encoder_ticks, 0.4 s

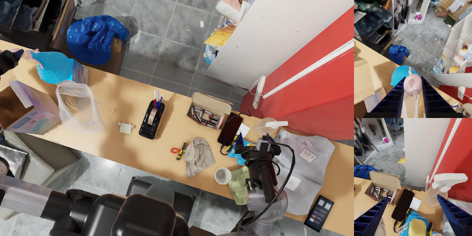R joints -17 -46 -27 -132 -59 90 -81, 440 -318 254, 79 21 -58, 25 -97 -1, 103. L joints 23 111 54 -65 105 74 68, 451 581 438, 70 12 -70, 46 -83 31, 35. Camera 307 -56 1338, 10 5 -99, 30 -95 -2
1849,1520,1736,546,1380,3071,1124,103,2309,3312,2666,1310,3242,2887,2820,35

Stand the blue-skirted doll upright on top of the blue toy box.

1849,1520,1736,546,1380,3071,1124,103,2311,3309,2663,1309,3244,2888,2821,64
